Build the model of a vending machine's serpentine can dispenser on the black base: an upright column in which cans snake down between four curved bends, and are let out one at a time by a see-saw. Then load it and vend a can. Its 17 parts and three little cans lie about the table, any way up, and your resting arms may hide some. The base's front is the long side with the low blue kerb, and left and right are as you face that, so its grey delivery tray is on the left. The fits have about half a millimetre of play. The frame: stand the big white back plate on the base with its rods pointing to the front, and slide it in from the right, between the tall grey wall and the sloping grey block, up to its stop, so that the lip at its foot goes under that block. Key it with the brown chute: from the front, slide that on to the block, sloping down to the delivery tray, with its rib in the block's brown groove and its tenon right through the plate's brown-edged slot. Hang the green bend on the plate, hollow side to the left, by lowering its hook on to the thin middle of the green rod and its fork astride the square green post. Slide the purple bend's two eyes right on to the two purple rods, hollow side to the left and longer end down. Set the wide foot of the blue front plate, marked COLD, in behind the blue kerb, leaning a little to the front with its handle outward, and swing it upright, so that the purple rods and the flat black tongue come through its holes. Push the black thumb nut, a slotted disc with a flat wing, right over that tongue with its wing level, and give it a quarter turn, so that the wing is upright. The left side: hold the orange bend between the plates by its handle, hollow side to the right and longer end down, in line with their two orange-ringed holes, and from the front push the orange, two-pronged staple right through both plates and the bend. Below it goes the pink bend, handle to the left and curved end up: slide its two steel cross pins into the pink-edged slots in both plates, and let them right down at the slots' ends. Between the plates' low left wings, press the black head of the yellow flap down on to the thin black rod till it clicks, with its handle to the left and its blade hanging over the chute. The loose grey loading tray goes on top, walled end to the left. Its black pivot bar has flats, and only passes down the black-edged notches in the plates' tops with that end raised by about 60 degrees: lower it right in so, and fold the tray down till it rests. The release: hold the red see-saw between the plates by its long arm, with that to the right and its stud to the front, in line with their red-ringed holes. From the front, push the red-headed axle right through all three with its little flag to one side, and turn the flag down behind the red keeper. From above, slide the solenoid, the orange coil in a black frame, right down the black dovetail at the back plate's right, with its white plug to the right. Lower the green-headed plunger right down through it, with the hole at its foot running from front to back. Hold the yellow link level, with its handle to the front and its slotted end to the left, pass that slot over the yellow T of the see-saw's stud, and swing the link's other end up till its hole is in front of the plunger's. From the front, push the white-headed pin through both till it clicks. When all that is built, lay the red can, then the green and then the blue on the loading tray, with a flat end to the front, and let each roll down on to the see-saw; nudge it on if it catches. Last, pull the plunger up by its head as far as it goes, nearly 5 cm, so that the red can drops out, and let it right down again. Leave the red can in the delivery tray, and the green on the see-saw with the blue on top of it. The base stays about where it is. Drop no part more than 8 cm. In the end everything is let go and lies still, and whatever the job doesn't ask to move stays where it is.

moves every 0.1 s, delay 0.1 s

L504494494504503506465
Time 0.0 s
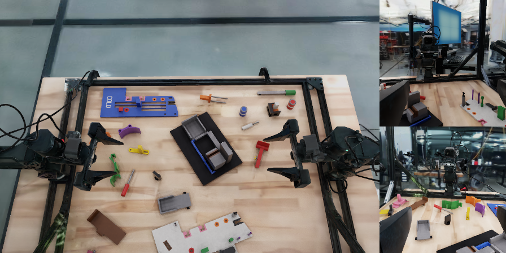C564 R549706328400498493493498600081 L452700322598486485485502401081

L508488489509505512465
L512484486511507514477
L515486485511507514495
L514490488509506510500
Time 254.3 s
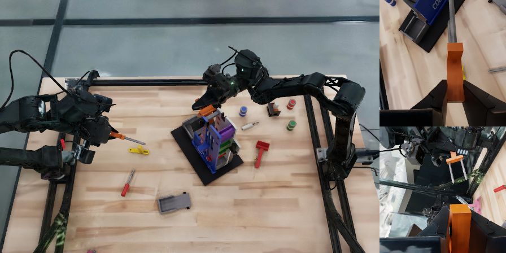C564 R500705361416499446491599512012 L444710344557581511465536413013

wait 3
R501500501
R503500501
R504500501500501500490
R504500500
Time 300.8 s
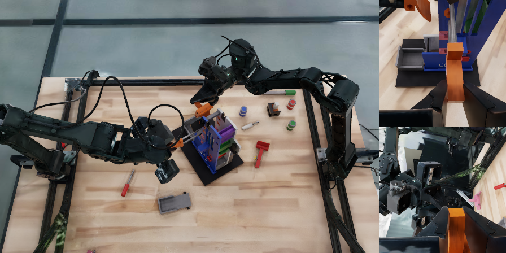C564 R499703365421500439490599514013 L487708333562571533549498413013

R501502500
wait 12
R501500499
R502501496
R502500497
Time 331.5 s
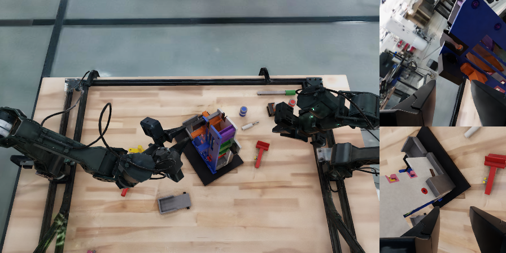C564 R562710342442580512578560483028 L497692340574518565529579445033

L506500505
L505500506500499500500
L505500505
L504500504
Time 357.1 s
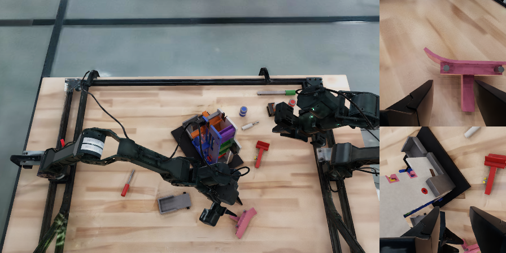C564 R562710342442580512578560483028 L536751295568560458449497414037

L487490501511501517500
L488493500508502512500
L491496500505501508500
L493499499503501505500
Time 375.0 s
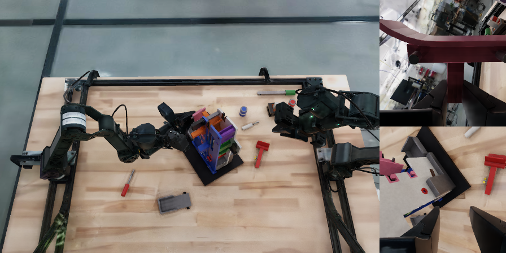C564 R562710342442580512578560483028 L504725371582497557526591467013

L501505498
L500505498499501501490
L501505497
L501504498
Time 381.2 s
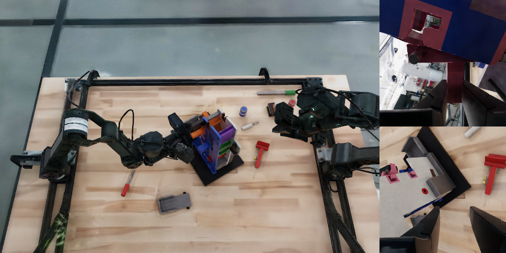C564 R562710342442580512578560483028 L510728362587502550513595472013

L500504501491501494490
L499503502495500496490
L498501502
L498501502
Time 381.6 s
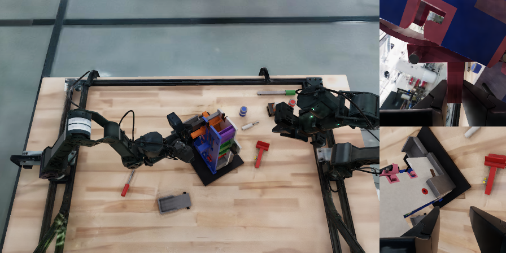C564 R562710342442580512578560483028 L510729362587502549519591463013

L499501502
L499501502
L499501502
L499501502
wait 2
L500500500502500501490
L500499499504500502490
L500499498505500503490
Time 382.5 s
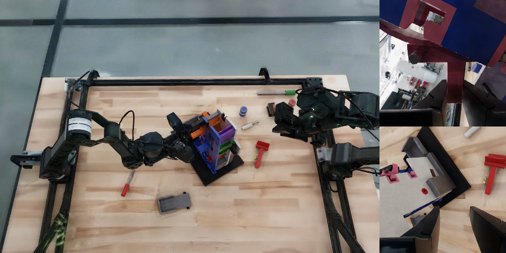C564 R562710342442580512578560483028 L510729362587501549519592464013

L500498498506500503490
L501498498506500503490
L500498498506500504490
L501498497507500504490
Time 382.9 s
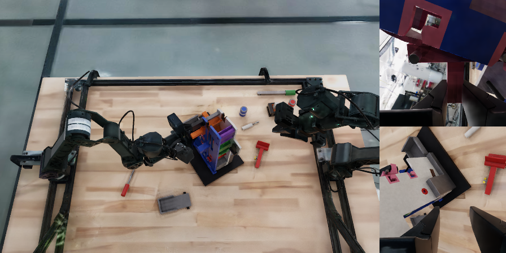C564 R562710342442580512578560483028 L510728362587501549515595472013

L501498497507500504490
L501497497506500504490
L500500500500500500490
L500500500500500500490
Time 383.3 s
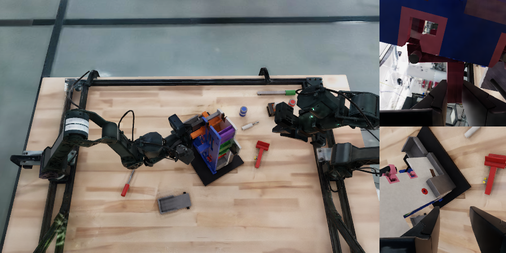C564 R562710342442580512578560483028 L510727361587501550511597479013

hold
hold
hold
hold
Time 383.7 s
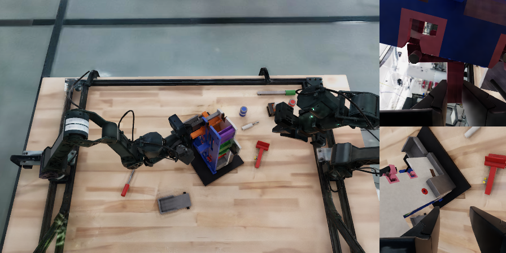C564 R562710342442580512578560483028 L510727361587501550511597479013

L500502500497500498490
L500503501493500496490
L500503501491501495490
L500504501491501494490
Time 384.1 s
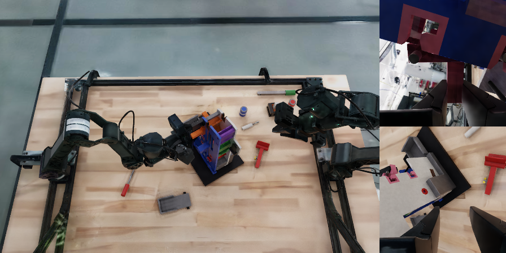C564 R562710342442580512578560483028 L510728361587501550514595474013

L500502502495500497490
L500500501
hold
hold
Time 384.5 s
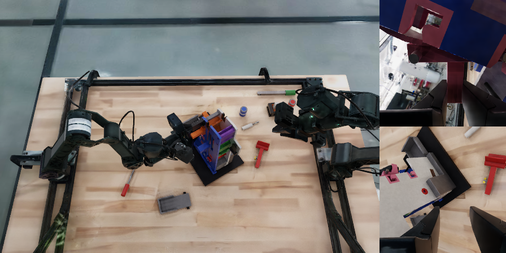C564 R562710342442580512578560483028 L510729361587501549517593467013

hold
L500499499501501500490
L500499499503501501490
L500498500504500502490
L500498499504501502490
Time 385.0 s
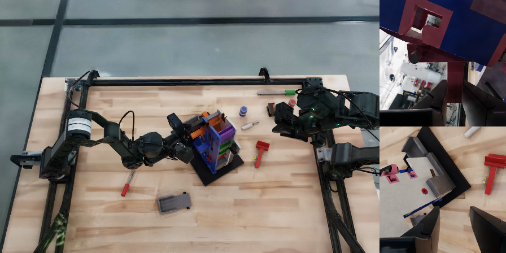C564 R562710342442580512578560483028 L510729362587501549516594470013

L500498498505501503490
L500498499505500503490
L500500500500500500490
L500500500500500500490
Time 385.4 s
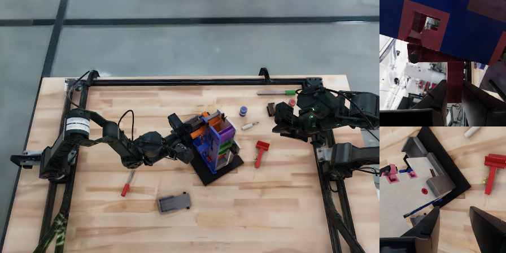C564 R562710342442580512578560483028 L510728362587501549513596475013

hold
hold
hold
hold
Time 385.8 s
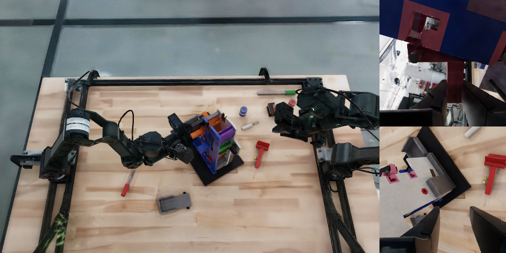C564 R562710342442580512578560483028 L510728362587501549513596475013

L500502500496501498490
L500504501493501496490
L500504501491501495490
L500504502491500495490
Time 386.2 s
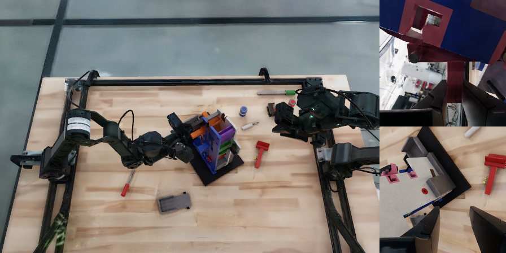C564 R562710342442580512578560483028 L510729362587501548516594469013

L500503501495500497490
hold
hold
hold
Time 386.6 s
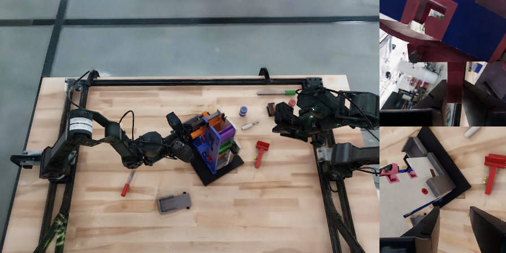C564 R562710342442580512578560483028 L510729362588500548520591463013

hold
L501499500502499501490
L501498499505499503490
L501497498506499504490
L501497498506499503490
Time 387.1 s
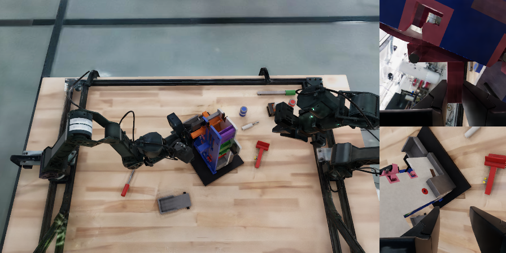C564 R562710342442580512578560483028 L510729362587500549518593467013

L501497499506499503490
L501497499506499503490
L501497499506499504490
L500498499506500504490
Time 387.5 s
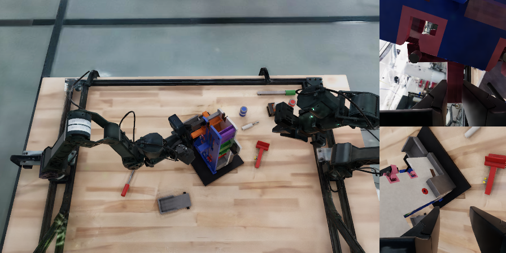C564 R562710342442580512578560483028 L511728361587501550514596475013

L500497499506500503490
L501497499506500503490
L500498500504500502490
hold
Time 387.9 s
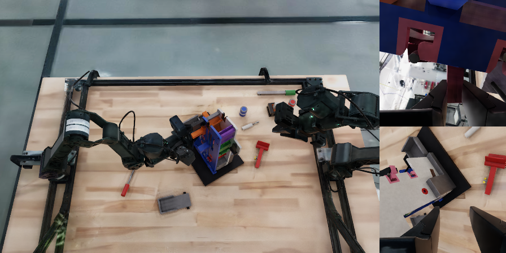C564 R562710342442580512578560483028 L511727361587501550509598483013

L500499499504500503490
L501497497508499504490
L501496497509499505490
L501496497509500505490
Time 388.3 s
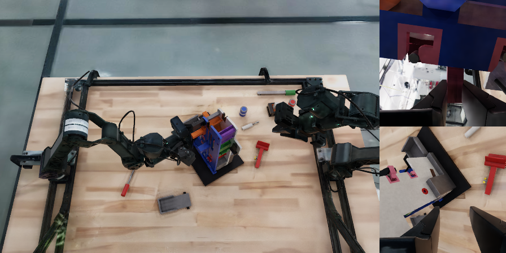C564 R562710342442580512578560483028 L511726361586500551506599490013

L501497497509501505490
L501497496509500506490
L501499495506500504490
L501499497
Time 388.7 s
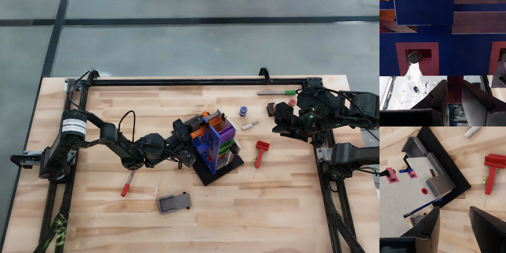C564 R562710342442580512578560483028 L511725359586501551498600502013

L501500497
L502500496
L502500497
L501500498
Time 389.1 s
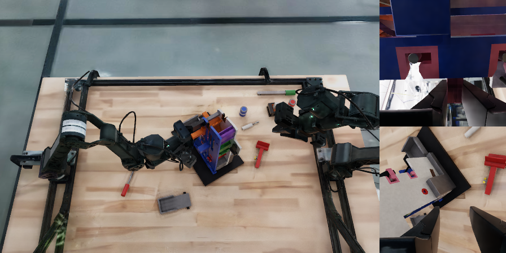C564 R562710342442580512578560483028 L511725359586501551497600503013

L501499498
L501500498
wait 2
L500501499
L500503500
L500505500
L500506499
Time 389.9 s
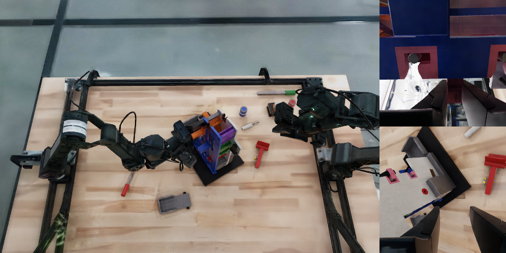C564 R562710342442580512578560483028 L512725359586500551498600503013

L500505499
L500500500
L500500500500500500490
hold
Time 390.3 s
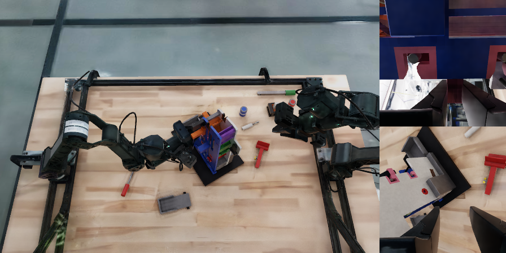C564 R562710342442580512578560483028 L512725359586499551499600503013

hold
hold
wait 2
L500501499500501502490
L501499499
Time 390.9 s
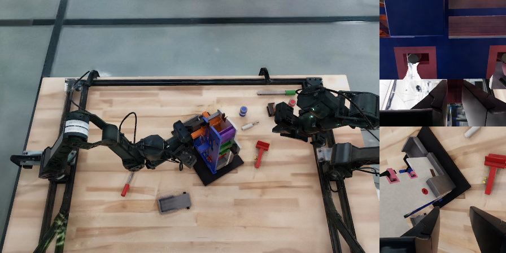C564 R562710342442580512578560483028 L512725359586499551499600503013

L501499498
L500499498
hold
hold
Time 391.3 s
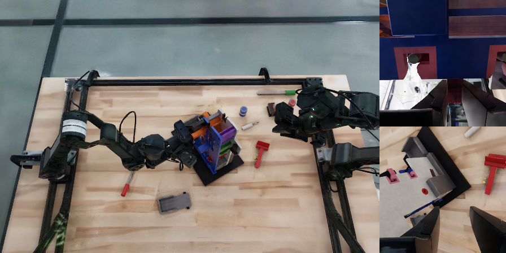C564 R562710342442580512578560483028 L512725359586501551497600503013

hold
L501500498
L502500497
L501502498
L501502499
L501503498
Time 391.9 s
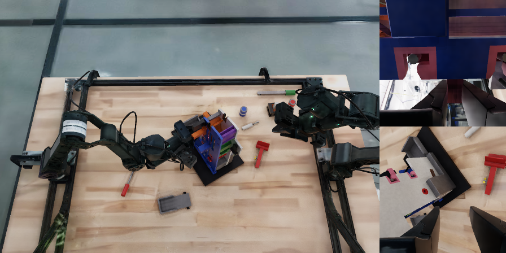C564 R562710342442580512578560483028 L512725359586501551498600502013

L500503498
L500500500
L500500500500500500490
hold
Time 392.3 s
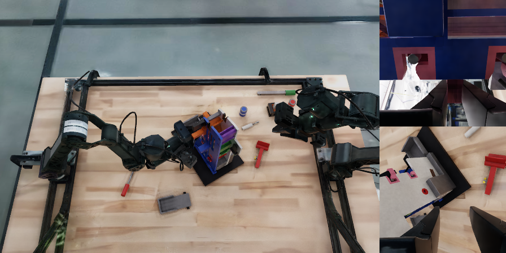C564 R562710342442580512578560483028 L512725359586500551498600502013

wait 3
L500501498
L501501497501501501490
L501499497
L501498497
L501498497
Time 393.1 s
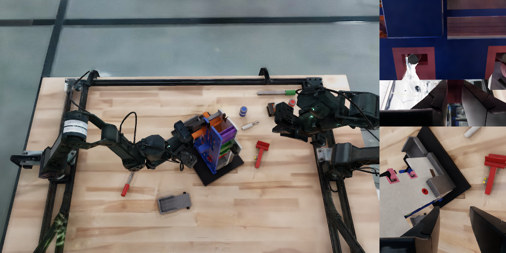C564 R562710342442580512578560483028 L512725359586501551498600503013

L501499497
L501499498
L501499498
L501499498
L500499498
L501499497
L501499498
L500499498
L499500499
L499502499
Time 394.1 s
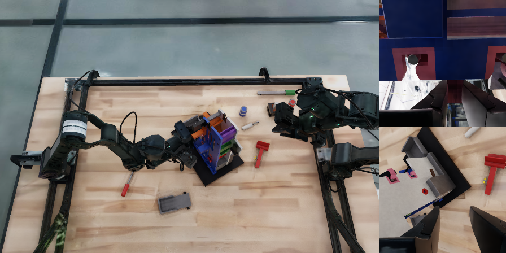C564 R562710342442580512578560483028 L512725359586501551497600503013

L499503499
L500500500
L500500500
hold
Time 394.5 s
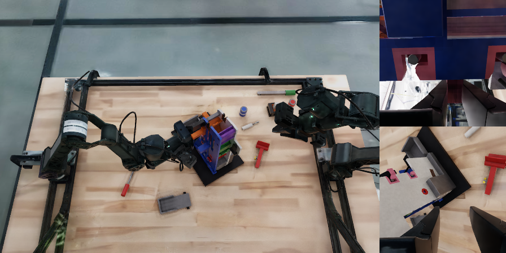C564 R562710342442580512578560483028 L512725359586501551498600503013

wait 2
L500500499
L499499498500499500490
L499499498
L500499498
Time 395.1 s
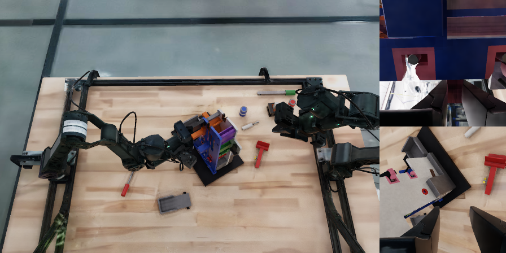C564 R562710342442580512578560483028 L512725359586501551498600503013

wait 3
L501499499500501500490
L501500499
L500502500
L500503500
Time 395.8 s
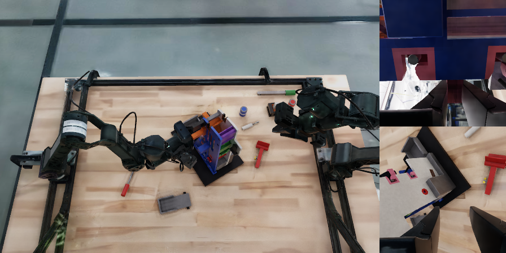C564 R562710342442580512578560483028 L512725359586501551497600503013

L500503500
L501503500
L501506499
L500500500
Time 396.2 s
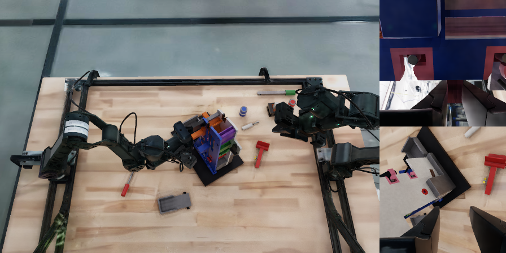C564 R562710342442580512578560483028 L512725359586500551499600503013

L500500500
hold
hold
hold
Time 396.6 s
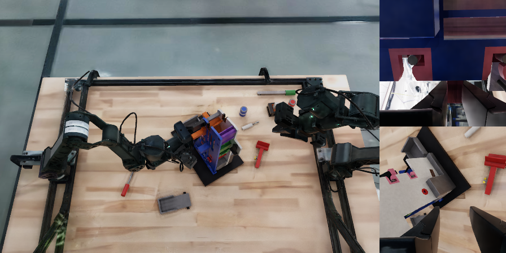C564 R562710342442580512578560483028 L512725359586500551498600503013

L500500499
L500499499
L501498499
L501497499
L501498498
L501498499
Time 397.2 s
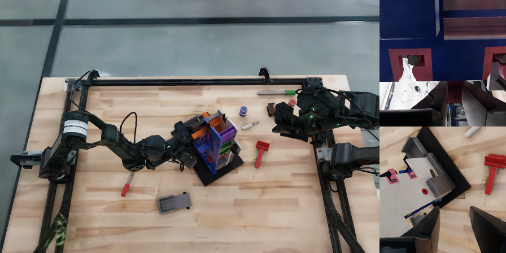C564 R562710342442580512578560483028 L512725359586501551497600503013

hold
L500498499
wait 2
L501498499
L501498499
L501499498
L501499497
L501499498
L501500498
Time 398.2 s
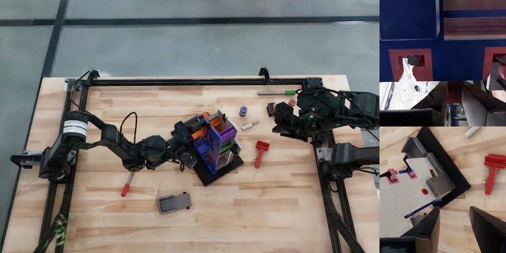C564 R562710342442580512578560483028 L512726359586501552497600502013

L501501498
L501503499
L501503499
L501504498
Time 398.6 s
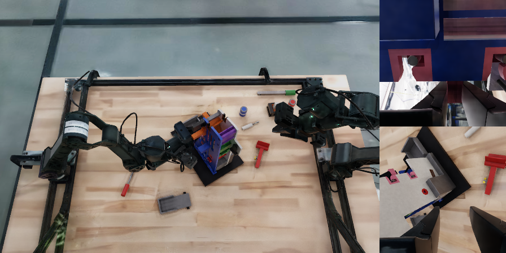C564 R562710342442580512578560483028 L512726359586500552498600503013

L500500500
L500500500
L500502499
hold
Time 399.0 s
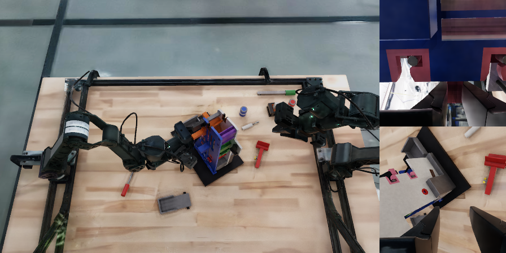C564 R562710342442580512578560483028 L512726359586500551498600503013

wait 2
L500501501
L499501501
L499502503
L499501503
L499500502
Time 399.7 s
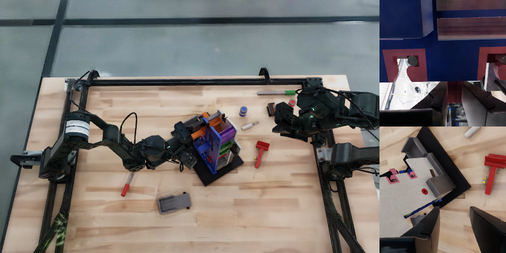C564 R562710342442580512578560483028 L512726359586501550498600503013

hold
L499501502
L499501502
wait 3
L500501500500499500517
L500500500500499499517
L500500500500500500515
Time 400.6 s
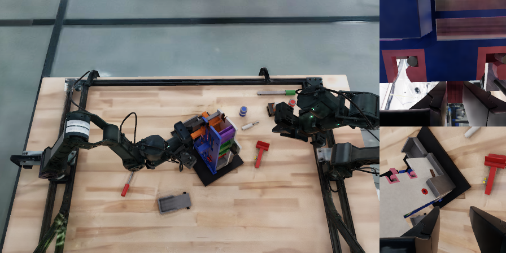C564 R562710342442580512578560483028 L512727359587501550497600503021

hold
hold
hold
hold
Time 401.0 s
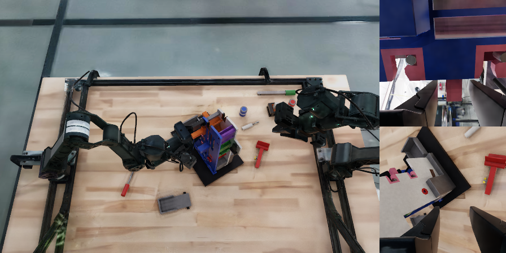C564 R562710342442580512578560483028 L512727359586501551497600503029

L495501497
L490502494
L489501493
L489498493
L489497492498500499500
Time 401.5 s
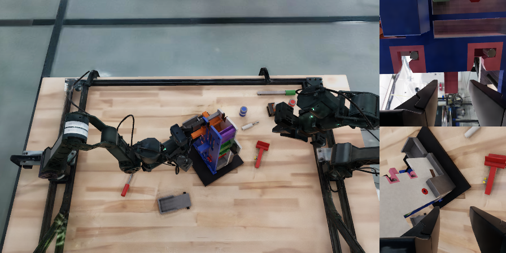C564 R562710342442580512578560483028 L508727357586501550497600503029

L488497492
L488497492498500499500
L491498494
L492487491492500497506
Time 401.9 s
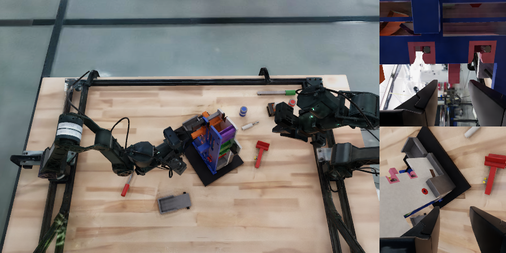C564 R562710342442580512578560483028 L504726353586501550498600501029

L492475488485500494506
L491469484482500492500
L490469484482501492500
L488468482484503492500
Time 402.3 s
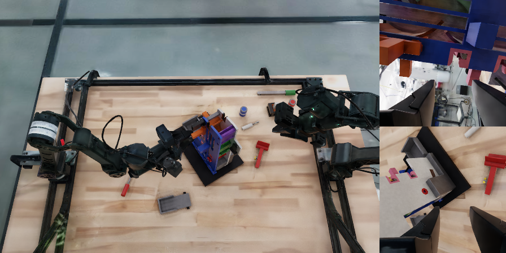C564 R562710342442580512578560483028 L501716348587503550507598482034

L488468479485505492500
L493479483492505495500
L499491489498504498500
L502497494501503500500
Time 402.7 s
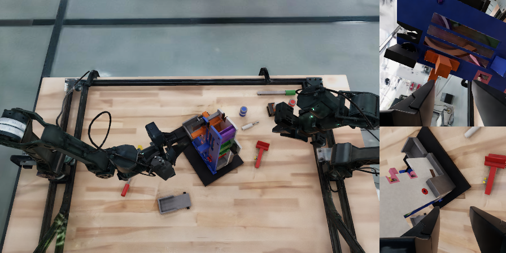C564 R562710342442580512578560483028 L498707341589503545514593466034

L502497493501503500500
L502496494
L502497494500503500500
L501497495
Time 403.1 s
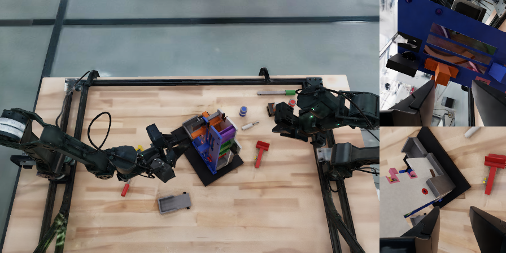C564 R562710342442580512578560483028 L498706339591503542512594467034

L501498495500502500500
L501498495501502500500
L501497496501502500500
L502498495500503500500
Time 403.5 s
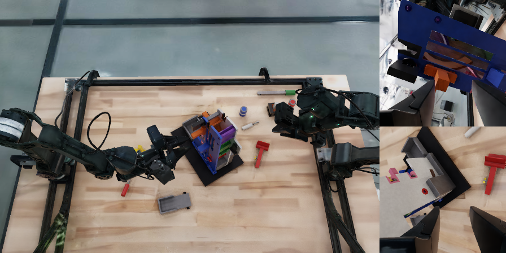C564 R562710342442580512578560483028 L499705337592503539511594467034

L502497495
L501497495500502499500
L501497495501502499500
L501497495501503500500
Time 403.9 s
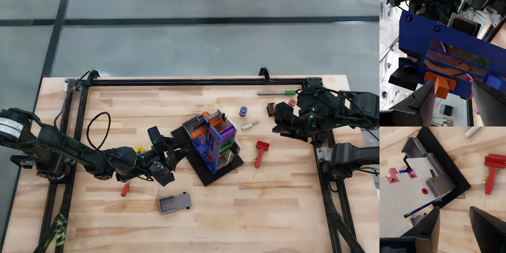C564 R562710342442580512578560483028 L500704335593503536510594467034

L501499497
hold
hold
hold
